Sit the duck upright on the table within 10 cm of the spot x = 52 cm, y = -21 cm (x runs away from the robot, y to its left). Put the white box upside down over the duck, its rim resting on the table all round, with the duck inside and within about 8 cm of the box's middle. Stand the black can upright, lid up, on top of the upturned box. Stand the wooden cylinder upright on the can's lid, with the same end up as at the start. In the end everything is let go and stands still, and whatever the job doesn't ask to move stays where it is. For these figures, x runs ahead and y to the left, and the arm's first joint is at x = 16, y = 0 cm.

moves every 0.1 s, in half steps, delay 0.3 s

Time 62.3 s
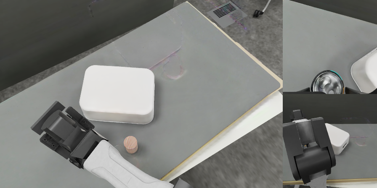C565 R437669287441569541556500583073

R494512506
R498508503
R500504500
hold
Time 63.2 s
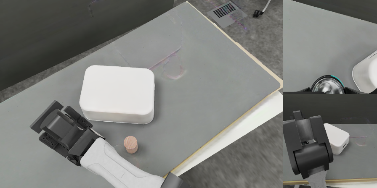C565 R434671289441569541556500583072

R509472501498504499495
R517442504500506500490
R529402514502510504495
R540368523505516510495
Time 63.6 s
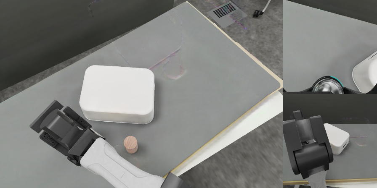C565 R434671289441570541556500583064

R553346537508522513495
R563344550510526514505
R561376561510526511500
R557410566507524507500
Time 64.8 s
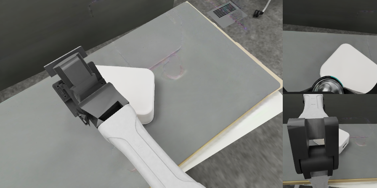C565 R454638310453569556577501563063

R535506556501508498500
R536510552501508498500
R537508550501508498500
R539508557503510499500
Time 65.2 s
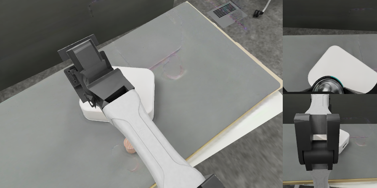C565 R460640321460570559583501556063

R537508553503508499500
R525504535
R518508524502502501500
R512512518
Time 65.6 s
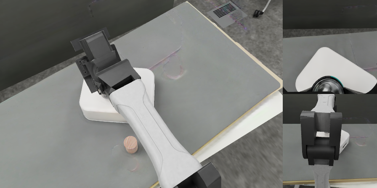C565 R465642329465570562587500550063

R514518516500500500500
R518530509
R517536506495500497500
R518540505495500497500
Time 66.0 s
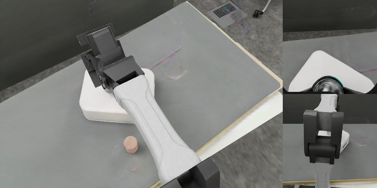C565 R467642334466568564588500547063

R518546502493500496500
R519548500492500495500
R517542499493500496500
R517538496493500496500
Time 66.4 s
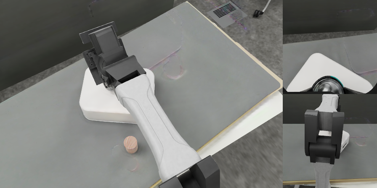C565 R468643336466567566589500546063

R515534495493500496500
R515530495493498496500
R515528495493498496500
R515528495493498496500
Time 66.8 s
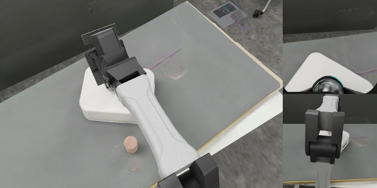C565 R469645336466567566589500545063

R512524496493498496500
R505516496
R501508496
R501506496
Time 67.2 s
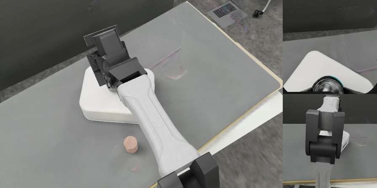C565 R470647336467568565589500545063

R501504496
R502502497
hold
hold
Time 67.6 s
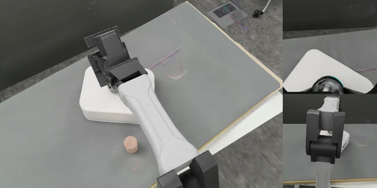C565 R470648336467569564589500546063

R501500498500500500514
R501500498500502500511
R501500498500500500508
hold
R508476484
R517456466
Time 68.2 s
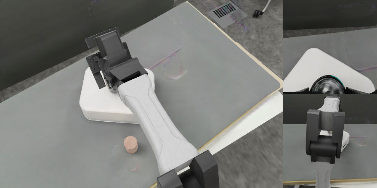C565 R471649336467570563589500546075

R525446443
R529432430508500505500
R526430434513500506500
R523458431511498505500
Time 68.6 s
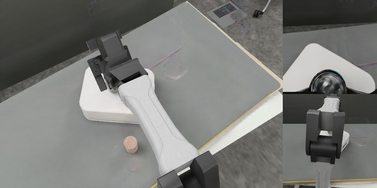C565 R472650332469574560589500546074

R522490429507496504500
R523510424505496503500
R512500448507496504500
R509494446509496504495
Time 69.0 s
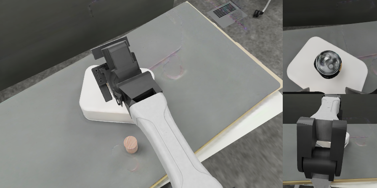C565 R478645321468572562589500546074

R508496441513494506495
R513506425511492505500
R508496448509494504500
R508494448511494505500
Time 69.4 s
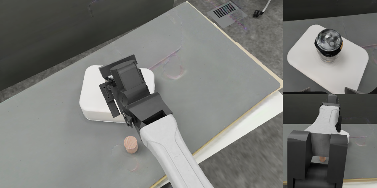C565 R483650311468573561588500547069

R512500441511492505500
R517508425510492507500
R509496449510492507500
R507498449512492508500
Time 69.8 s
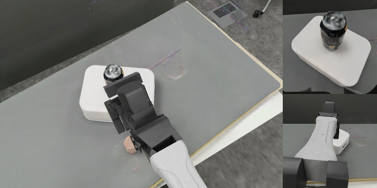C565 R485652302466572561587500548068

R508504441513490506500
R512510429511490505500
R509502449510492507500
R509506461508494505500
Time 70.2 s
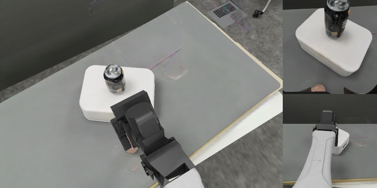C565 R490656290463570562586500551068

R506512466507494504500
R503512466507492504500
R501508469507494504500
R499504476507494504500
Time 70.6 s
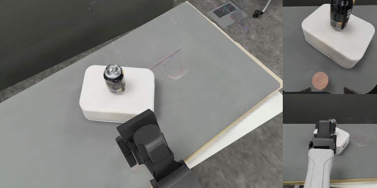C565 R493659281460567563584500554068

R499502480505494503500
R499502483505496503500
R499502483505496503500
R499502483505496503500
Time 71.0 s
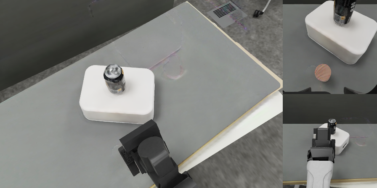C565 R494662276458565563583500556068

R501502484505496503500
R498500489
R497496493
R495492497
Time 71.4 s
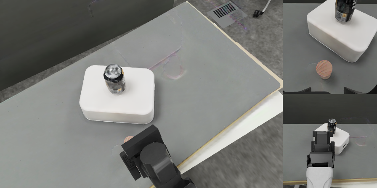C565 R494663274456564563582500557068

R495492497
R495492497
R495492497
R497494498
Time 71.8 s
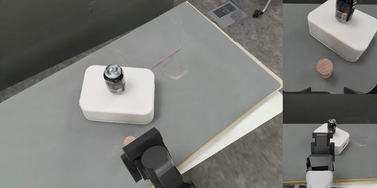C565 R495663273456563564582500557068

R498496499
hold
hold
hold
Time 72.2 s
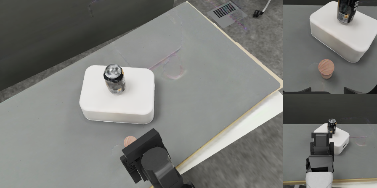C565 R494663273454562564581500558068

R486520517500498500500
R475536531
R470550535497494498500
R480546520495494497500
R482534517497496498500
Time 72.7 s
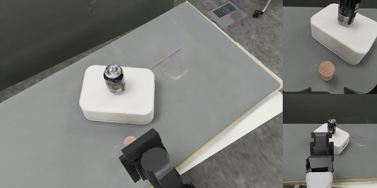C565 R493662273453561564581500559068

R482526520
R482522520
R486524515
R489522510
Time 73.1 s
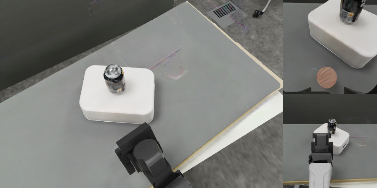C565 R489670279454562564581500559068

R489518510498494499500
R488514511
R488516511
R489518510
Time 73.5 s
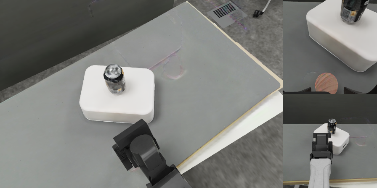C565 R487673282454563563581500559068

R494514506
R496508502
R497504501
R496502502
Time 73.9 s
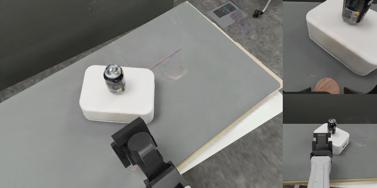C565 R485675284453562563580500560068

R496502502
R496502502
hold
hold
hold
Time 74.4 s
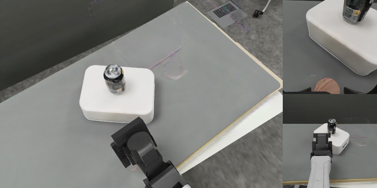C565 R485676284453563562580500560068

hold
hold
hold
R500500500500500500495
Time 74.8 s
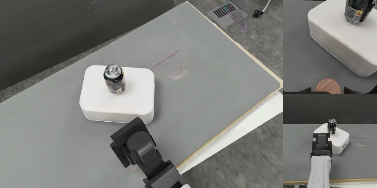C565 R485676283452563561579500561068

R500500500500500500495
R500500500500500500490
R500500500500500500490
R500500500500500500495
R500500500500500500490
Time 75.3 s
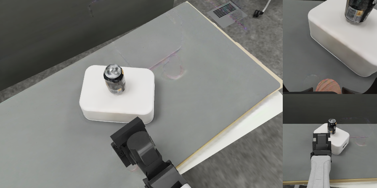C565 R485676283452563561579500562060

R497468508500502500490
R496438514498504499490
R488398537500506500490
R476362566507508504495
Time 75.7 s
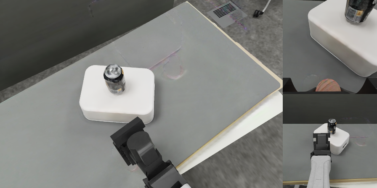C565 R485676283452563561579500562046

R473342585512512508490
R478346588512514508495
R482354586512514508495
R488358585512514508495
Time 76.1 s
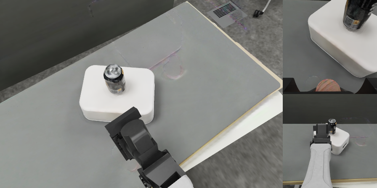C565 R483665287455568558580501561042

R492356583513516506505
R493354584515516507500
R495358588515516507500
R499362593515518507500
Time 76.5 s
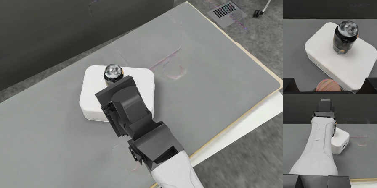C565 R480647298457567561582501557042

R497402582511516505500
R495438566508514503500
R498466547503512502500
R502474542502510501500
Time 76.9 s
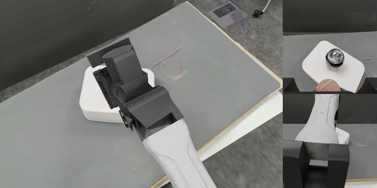C565 R478626313460564566585500552042

R504470534503510502500
R504466531505510503500
R504466527507510504500
R504468527505510503500
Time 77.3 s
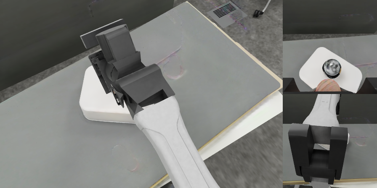C565 R476624320461565566586500551042

R507470526505510503500
R507470526505510503500
R509472520505510503500
R507470514505510503500
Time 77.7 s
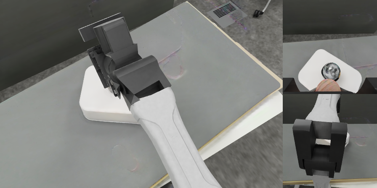C565 R475623323462565566587500550042

R510472511505510503500
R511472509507510504500
R511472509507508504500
R511474509505508503500
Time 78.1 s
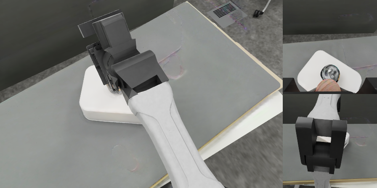C565 R474623325462565566587500549042

R509474508506508502500
R506482506504506501500
R503496502
hold
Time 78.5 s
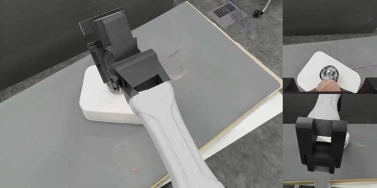C565 R475621326463564567588500548042

hold
R490504520
R483508534
R480512542
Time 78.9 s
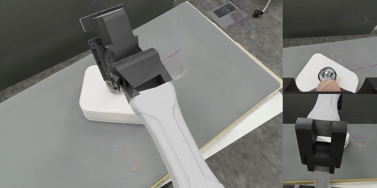C565 R476619326465563569589500545042

R483514537
R486508529
R491502521
R495504511
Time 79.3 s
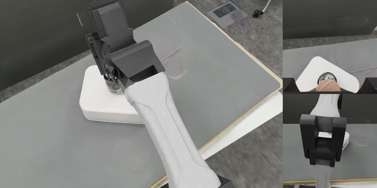C565 R473620332465563569589500545042

R499510504
R501516503
R501518503
R502528497
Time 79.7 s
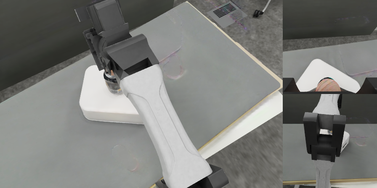C565 R471621335465563569589500545042

R503532495
R504526493
R507516490
R507508490
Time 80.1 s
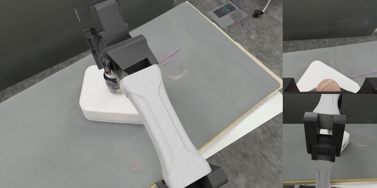C565 R471622336465562570589500545042

R507508490
R505508489
R505508489
R507508490
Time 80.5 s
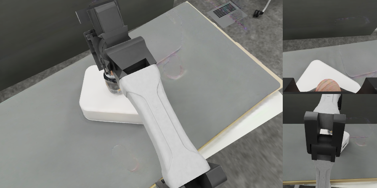C565 R471624336465563569589500545042

R505508492
R503508495
R501506496
R499508497
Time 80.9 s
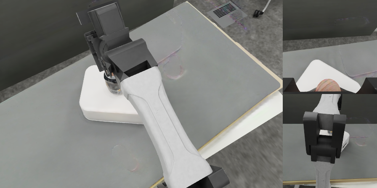C565 R471624336465562570589500545042

R501506498
R501506498
R500506500
R500506500
R500506500
R500506500
R500506500
R500504500
R500504500
R500504500
R500504500
R500504500
R500504500
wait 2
R500504500500500500532
R500502500500500500532
R498498503502500501521
R496486507507500504500
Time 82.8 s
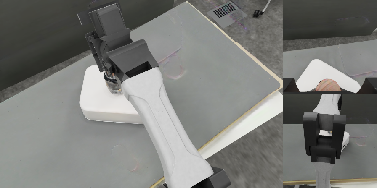C565 R472624335465563569589500545047

R503470492507500504500
R512456474505500503500
R525438450
R533410435508500505500
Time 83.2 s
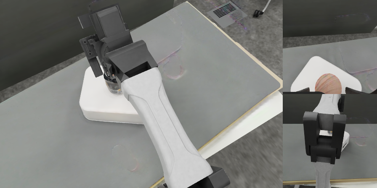C565 R472626334466565568589499546074

R535382427513500509500
R537368424517500511500
R523390450518500512500
R511422476517500511500
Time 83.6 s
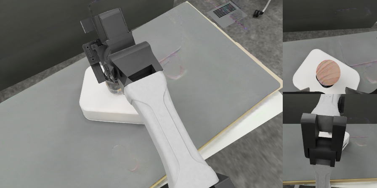C565 R476625327468570564589499545074

R501454491512500508500
R499470494507500504500
R499472494507500504500
R498470496508500505500
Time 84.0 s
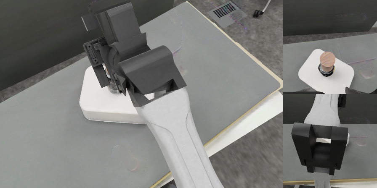C565 R480613320466566567589499545074

R497474498508500505500
R498478496507500504500
R499480497505500503500
R498482496505500503500
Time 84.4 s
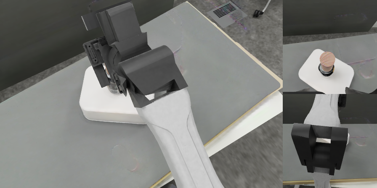C565 R480612319466566568589499545074

R499488494
R499496497
hold
R499506502
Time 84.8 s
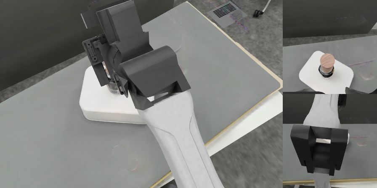C565 R480609319465563569589499545074

R499506502
R499506502
R500506500
R500506500
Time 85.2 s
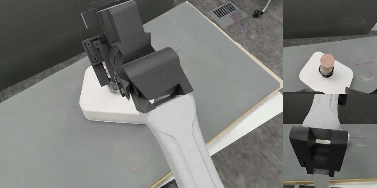C565 R480609319465563570589499545074

R499506502
R500506500
R500506500
R500506500
R500506500
R500506500
R500506500
R499506502
R500506500
R500506500
R500506500
R500504500
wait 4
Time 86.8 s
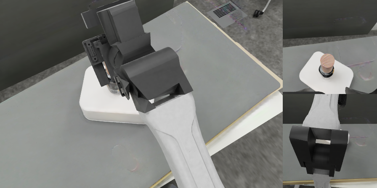C565 R480609319465563570589499545074

hold
hold
hold
hold
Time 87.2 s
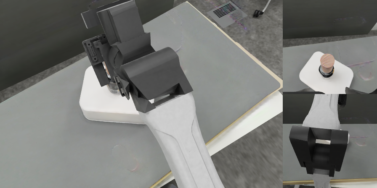C565 R480609319465563570589499545074

done
